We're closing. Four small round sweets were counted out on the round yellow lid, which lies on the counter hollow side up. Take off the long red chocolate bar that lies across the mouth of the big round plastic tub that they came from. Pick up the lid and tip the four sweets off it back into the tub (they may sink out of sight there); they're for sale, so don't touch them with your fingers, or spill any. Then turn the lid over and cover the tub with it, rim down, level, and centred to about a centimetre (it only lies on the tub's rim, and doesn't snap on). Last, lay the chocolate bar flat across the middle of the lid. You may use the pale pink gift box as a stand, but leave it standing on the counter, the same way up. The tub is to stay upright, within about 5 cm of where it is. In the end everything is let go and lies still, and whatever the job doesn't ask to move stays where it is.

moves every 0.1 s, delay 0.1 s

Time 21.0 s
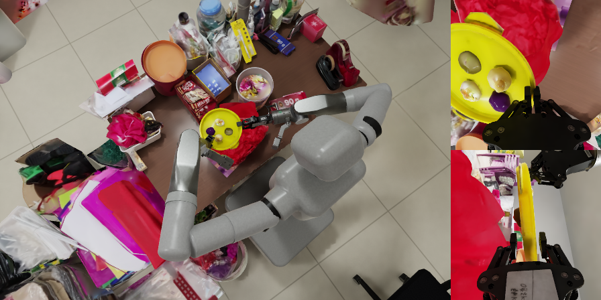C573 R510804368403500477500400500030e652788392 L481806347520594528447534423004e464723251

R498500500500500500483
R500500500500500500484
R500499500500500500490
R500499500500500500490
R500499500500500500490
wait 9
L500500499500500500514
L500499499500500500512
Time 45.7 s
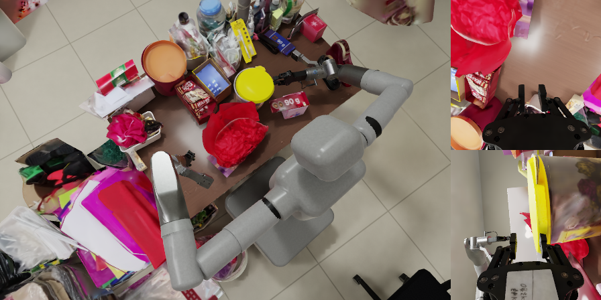C573 R553821428401502483503600496032e662774391 L463796328520594528447534423019e471729234

R494497502
R494497502
R494497502
R496498501
R498498501
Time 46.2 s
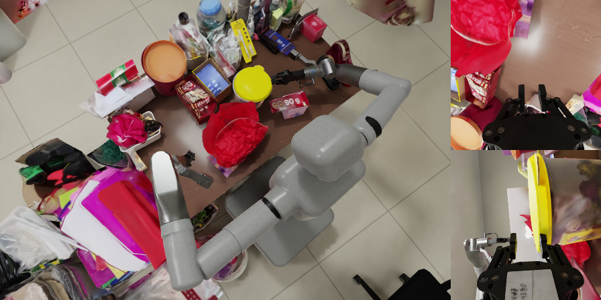C573 R551820429401502483503600496032e661775392 L463796328520594528447534423019e471729234

R498499501
R499499501
R499499500
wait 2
R499497500
R498496499
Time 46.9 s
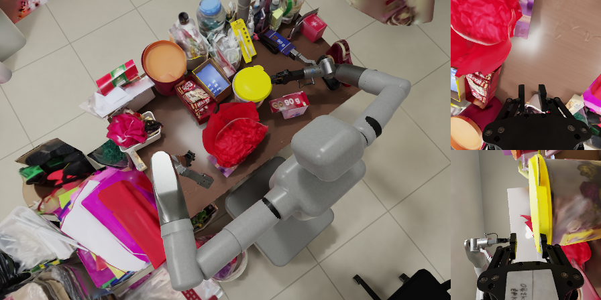C573 R551820429401502483503600496032e661775392 L463796328520594528447534423019e471729234

R497495499
R498496500
R497497500
R497498500
R498498500
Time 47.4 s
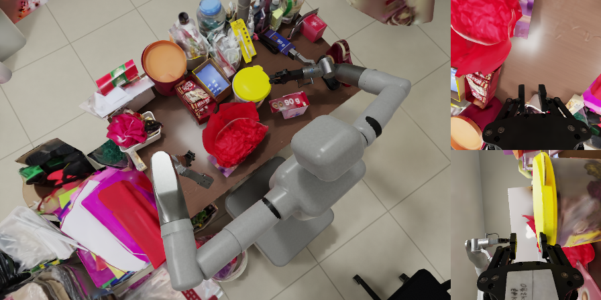C573 R549818429401502483503600496032e661775392 L463796328520594528447534423019e471729234

hold
hold
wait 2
R507498501508499497500
R514495502515498495500
R515493502517496495506
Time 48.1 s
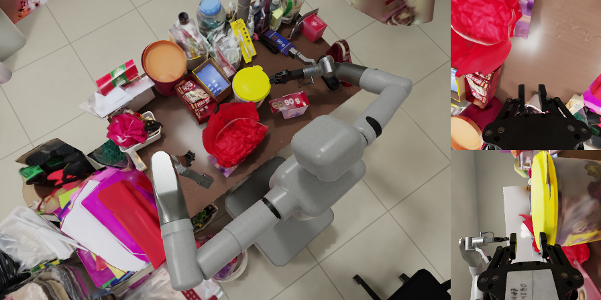C573 R550818428402506482506600504032e662773392 L463796328520594528447534423019e471729234

R512496498517495495506
R509497496517495496508
R507498494517494497506
R506499492517493497507
R505500491517493496505
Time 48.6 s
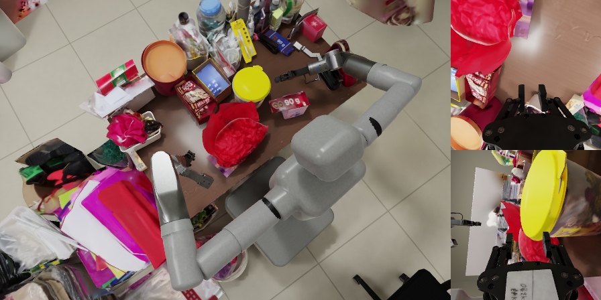C573 R556817426405522476512591539043e666765390 L463796328520594528447534423019e471729234

R505500491516493496507
R505500492516492497505
R505500492517492497507
R505500492517493497505
R505500491516493496507
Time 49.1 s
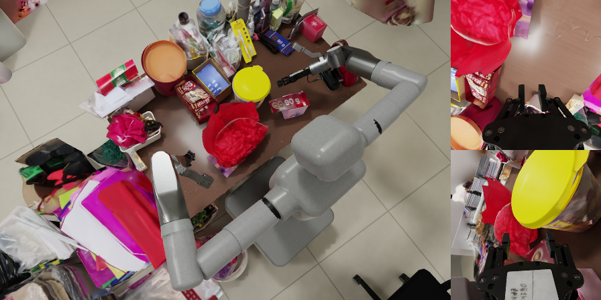C573 R558818422411535473510576564052e668760389 L463796328520594528447534423019e471729234

R505501491516493496505
R505501491517492497507
R505502490516492496505
R505502490516492496507
R505502490516492497505
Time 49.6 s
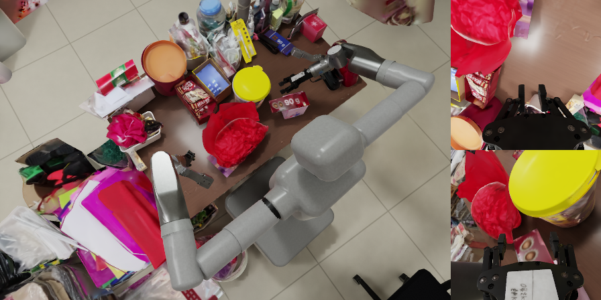C573 R561820417417550474504552585062e670754387 L463796328520594528447534423019e471729234

R505503490516492497507
R505504490516492497500
R504504489515491497500
R505506488515490496500
R504507489514490497500
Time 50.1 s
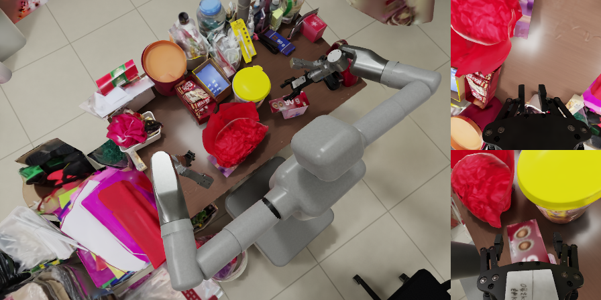C573 R563822412425562478492524597069e672749384 L463796328520594528447534423019e471729234

R503507489511492498500
R503507491508493498500
R503508491506494498500
R502507493505496499500
R503506493504496499500
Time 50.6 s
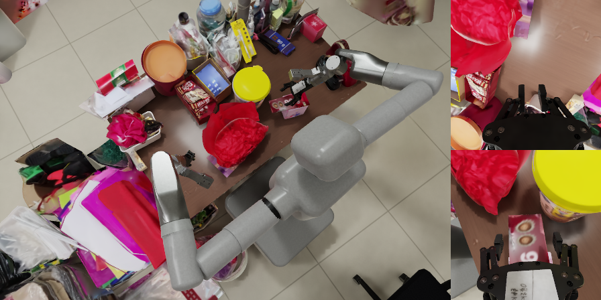C573 R564825409429568480479507598069e673747383 L463796328520594528447534423019e471729234

R503506493504496498500
R503506494504496498500
R503506495503496498500
R502504497
R500502498
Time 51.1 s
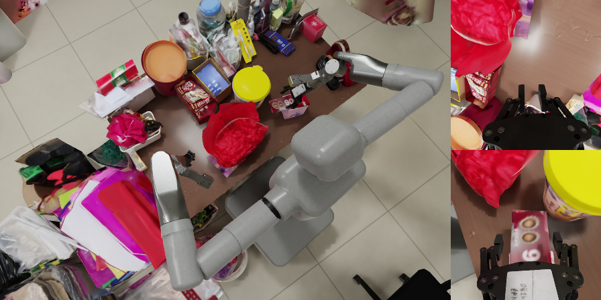C573 R565827406432571481473500596069e673747383 L463796328520594528447534423019e471729234

R501501498
R501501499
R501502499
R501502499
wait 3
R500511500500502501500
R499522500500503501500
R500524498
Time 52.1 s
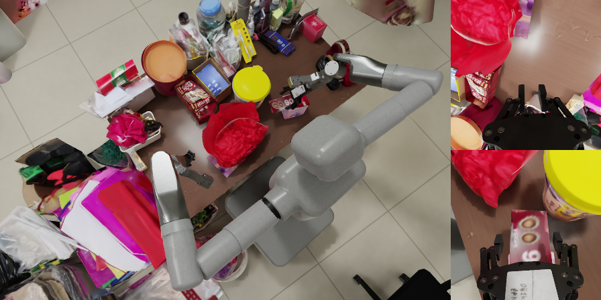C573 R565830406432571482474499597069e673748384 L463796328520594528447534423019e471729234

R499520498
R499517499
R500516499
R500509500500501501460
R500503500500501500460
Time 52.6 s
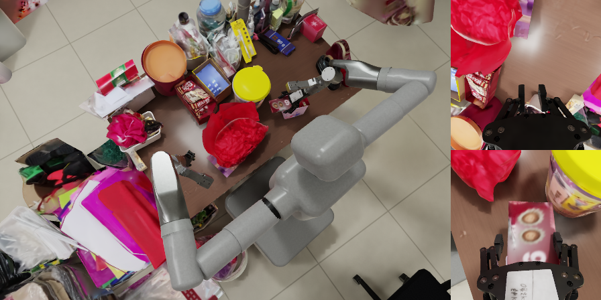C573 R565839406431571483475500597058e671752386 L463796328520594528447534423019e471729234

R500501499500500500460
R500500500500500500460
R500500500500500500460
R500481500
R500461500
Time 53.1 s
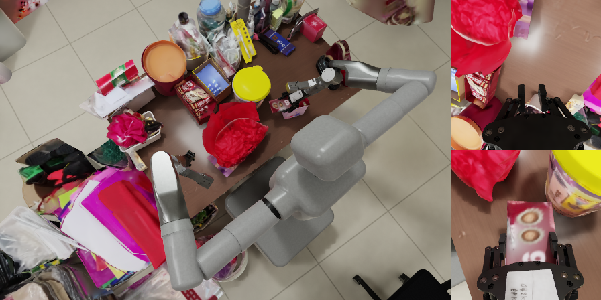C573 R565839406432571482476501597058e672752385 L463796328520594528447534423019e471729234

R498451503
R498452503
R491458505
R484464509
R473476511
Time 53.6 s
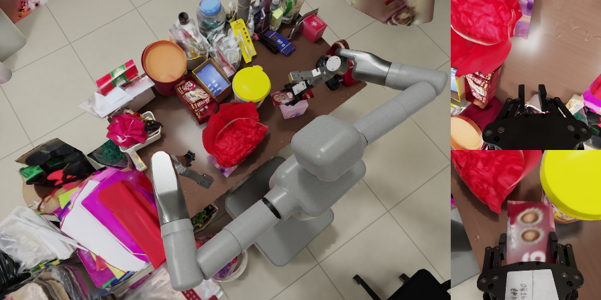C573 R563818406432571482476501597058e673746382 L463796328520594528447534423019e471729234

R466485514
R470490510
R469492511
R467495513
R463495513
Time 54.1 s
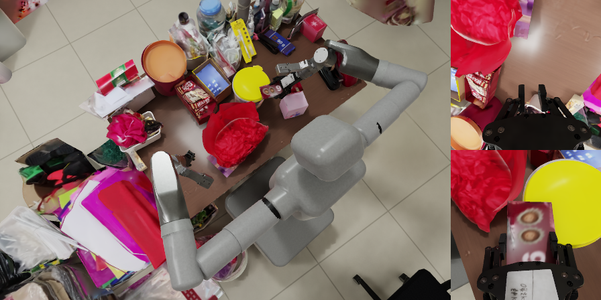C573 R549814412433572483476500597058e666760391 L463796328520594528447534423019e471729234

R476495508e480525512
R477495507e478523511
R471498511
R463496512
R477496508
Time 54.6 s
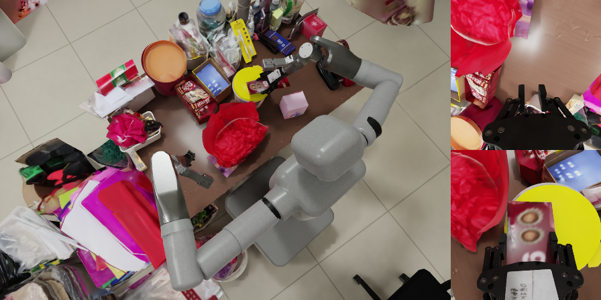C573 R535814418432571483476500597058e653774398 L463796328520594528447534423019e471729234

R478496508
R474499511
R472498509
R481497506
R487502505
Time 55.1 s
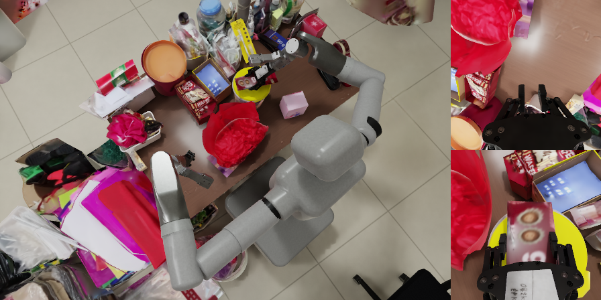C573 R523814422432571483476500597058e641779403 L463796328520594528447534423019e471729234

R489506505
R490507503
R493503502
R497503501
R499504501
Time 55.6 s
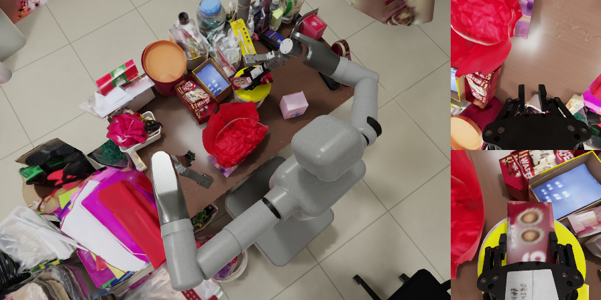C573 R519817424432571483476500597058e636781404 L463796328520594528447534423019e471729234

R499506501
R499507501
R499506500
R500506500
R500503500
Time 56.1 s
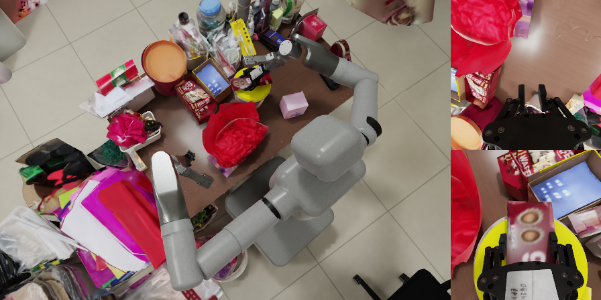C573 R519819424431571483476500597058e636781404 L463796328520594528447534423019e471729234

hold
hold
hold
R499500500500500500514
R499500500500500500513
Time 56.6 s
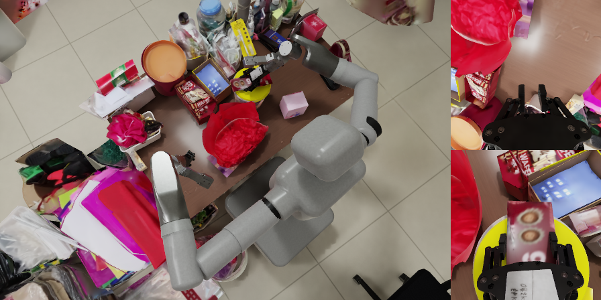C573 R519820424432571483476500597059e636782404 L463796328520594528447534423019e471729234

R500500500500500500510
hold
hold
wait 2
R500488501
R501477501
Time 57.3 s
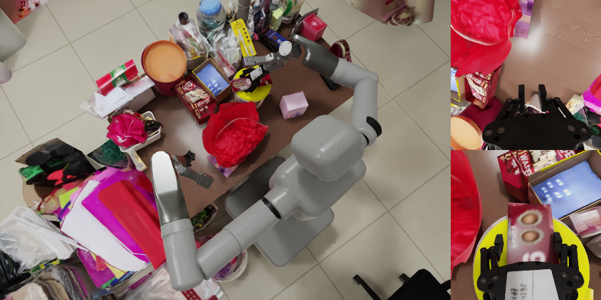C573 R519820424432571483476500597069e637781404 L463796328520594528447534423019e471729234

R508469504
R516467507
R523467512
R527466514
R529466515
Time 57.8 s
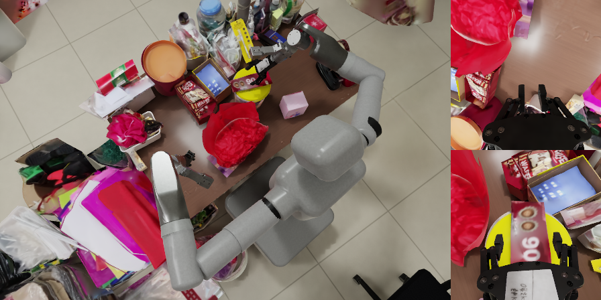C573 R526805427432571482475501597069e641775405 L463796328520594528447534423019e471729234

R529466514
R517479509
R505492505
hold
hold
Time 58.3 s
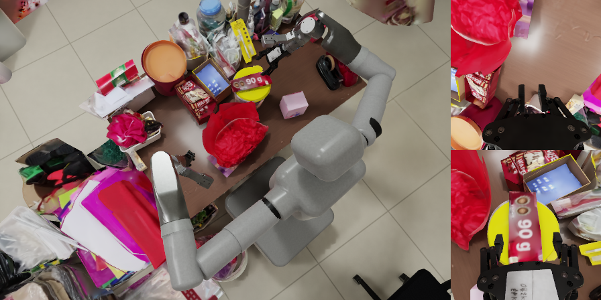C573 R535795431432571483476500597069e646769404 L463796328520594528447534423019e471729234

hold
hold
hold
hold
hold
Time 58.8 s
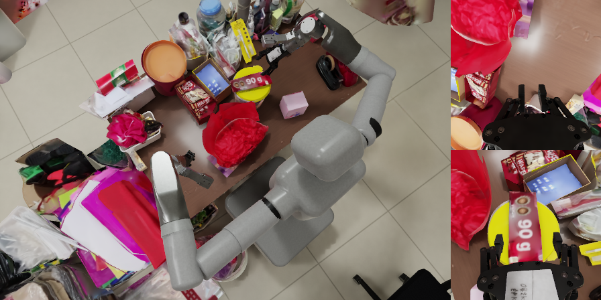C573 R535795431432571483476500597069e646769404 L463796328520594528447534423019e471729234

hold
hold
hold
hold
hold
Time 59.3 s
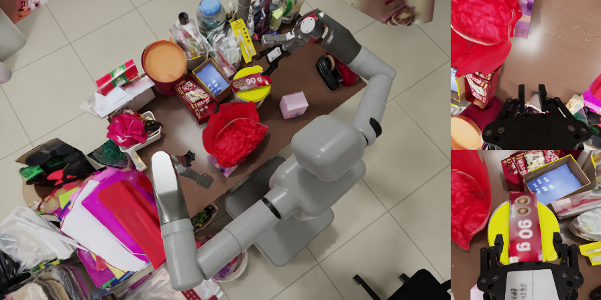C573 R535795431432571483476500597069e646769404 L463796328520594528447534423019e471729234

done
